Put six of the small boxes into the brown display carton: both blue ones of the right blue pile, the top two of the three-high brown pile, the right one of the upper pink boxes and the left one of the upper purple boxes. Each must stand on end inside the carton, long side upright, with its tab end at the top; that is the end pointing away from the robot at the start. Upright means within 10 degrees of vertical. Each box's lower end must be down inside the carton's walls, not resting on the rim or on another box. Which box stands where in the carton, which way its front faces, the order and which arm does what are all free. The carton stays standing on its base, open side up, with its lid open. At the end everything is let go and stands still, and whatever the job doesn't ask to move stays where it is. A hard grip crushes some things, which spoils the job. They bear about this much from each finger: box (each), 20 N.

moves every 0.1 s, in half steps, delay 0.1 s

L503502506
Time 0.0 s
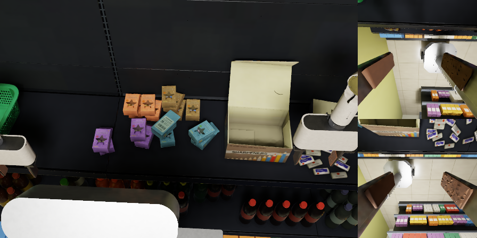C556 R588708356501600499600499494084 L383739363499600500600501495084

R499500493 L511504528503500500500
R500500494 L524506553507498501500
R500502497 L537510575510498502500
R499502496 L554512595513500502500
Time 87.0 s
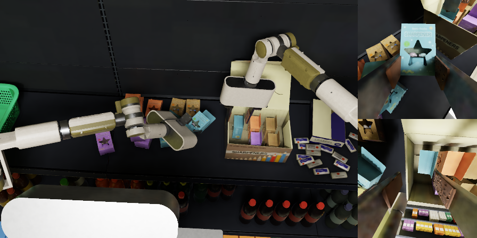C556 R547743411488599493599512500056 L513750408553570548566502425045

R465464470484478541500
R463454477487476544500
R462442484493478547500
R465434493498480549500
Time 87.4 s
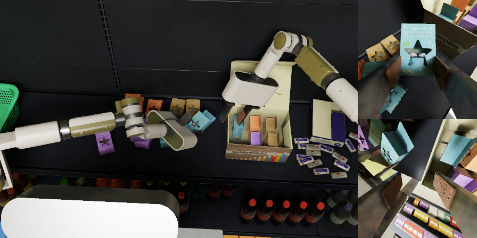C556 R539734405460589477589543515056 L513750408553570548566502425045

R472430497502482548500
R477430505505486545500
R484434510510488541500
R491442511510490533500
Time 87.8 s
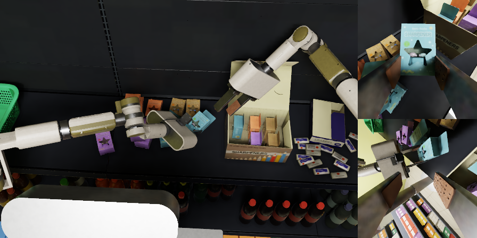C556 R533718405435571473565571528056 L513750408553570548566502425045

R497456508507494524500
R497474506506498514500
R500492503
hold
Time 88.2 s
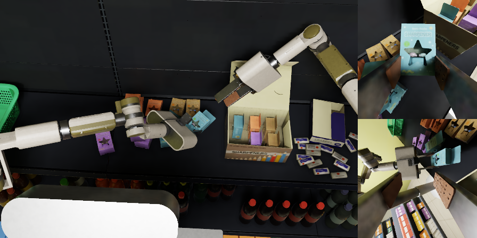C556 R532710406425561473552579534056 L513750408553570548566502425045

hold
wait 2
L500492500504504496500
L506466500513512487500
L507438493521522479500
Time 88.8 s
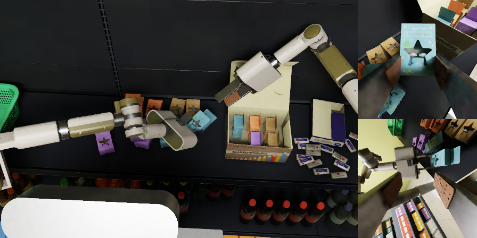C556 R532710407425561473552579534056 L514747408556567549564503423045

L503416480527528473500
L493412470529530472500
L488422465524526476500
L489452474514514486500
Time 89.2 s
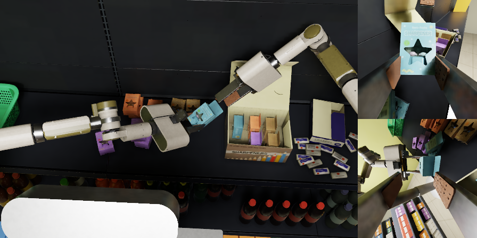C556 R532710407425561473552579534056 L516731404576546546548507413045

L494484491504504496500
hold
hold
hold
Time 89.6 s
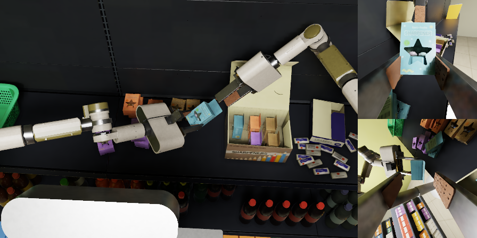C556 R532710407425561473552579534056 L515725400581538544543510410045

hold
R494504497 L506494503
R490508496 L510490504
R487512496 L511490503
R492506497 L510494502
R494506497499500501495 L510494502
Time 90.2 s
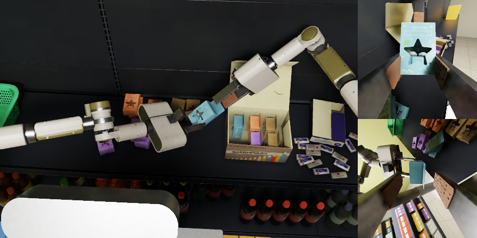C556 R530712406425561473551579535056 L516724400582538543543510410045

R492508497499500501495 L508494503
R492508497500500500495 L508492503
R492506497500500500495 L508492503
R493506496499500499495 L507494501
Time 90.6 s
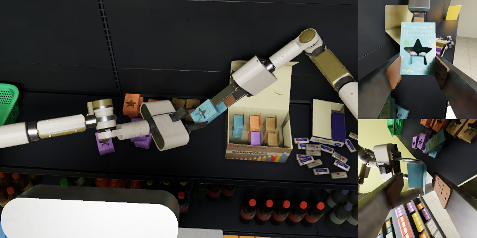C556 R529713405425560473551579534050 L518722401582538543543510410045

R494504497499500499495 L507496501
R494504497500500500495 L506496503
R494506497500500500495 L504496501
R496504499500500500495 L504496501
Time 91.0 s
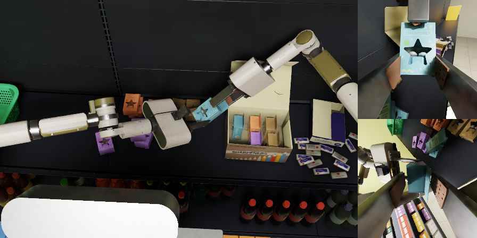C556 R527714405425561472551579534043 L520721401582538543543510410045

R496504499500502500495 L504496501
R496504499500502500495 L504496501
R497502497500500500495 L504496501
R496502499500500500495 L504496501
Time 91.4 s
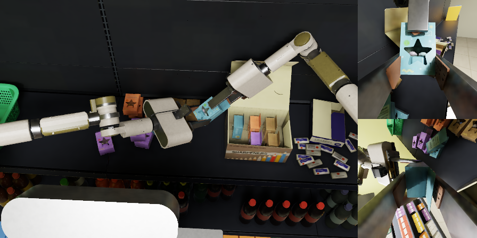C556 R526715404425561473551579534037 L520720402582538543543510410045

R496504499500500500495 L504498501
R499504499499500499495
R500494500499500499495 L501492501
R500486500500500500495 L500486500
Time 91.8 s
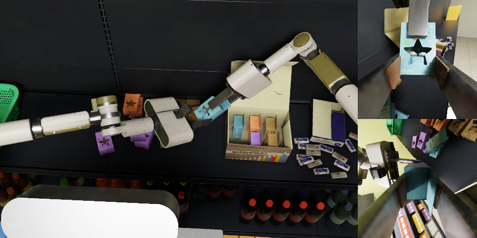C556 R525715404425561473552579534031 L521720402581539543543510410045

R500492500500500500495 L500490500
R500498500500500500495
hold
R500500500500500500508
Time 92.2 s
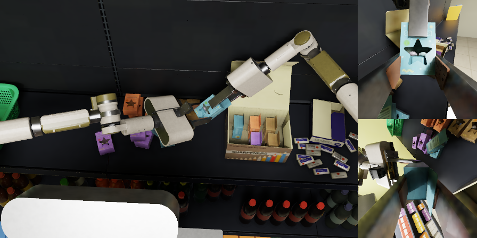C556 R526714405425561473552578534028 L521719402581539544543510410045

L500500500500500500525
L500500500500500500525
L500500500500500500506
hold
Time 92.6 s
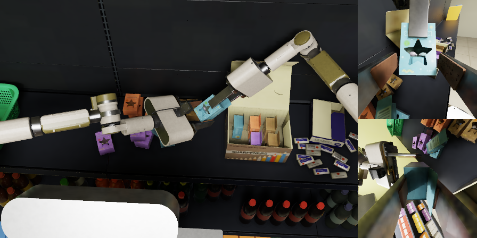C556 R526714405425561473552578534029 L521719402581539544543510410070

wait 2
R508494503 L494492497
R517486506 L489482491
R520484509 L486478491
R520484509 L485478493
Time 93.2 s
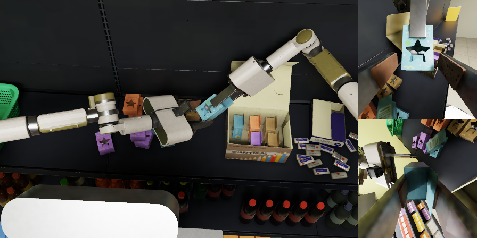C556 R528713405426561473552578534029 L520716401582538543543510410070

R511490506 L492488497
R503498503
hold
hold
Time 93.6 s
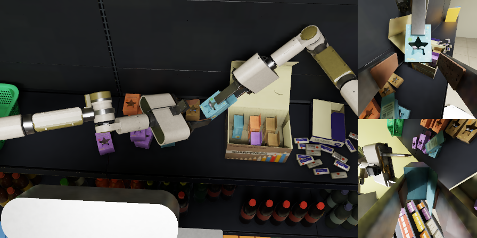C556 R530711406426561473552578534029 L518714400582538543543510410070

hold
R500502497499500499500
R502510490494502491500
R503522483492504483500
R506532477492504474500
R513538473490506467500
R517540472490508462500
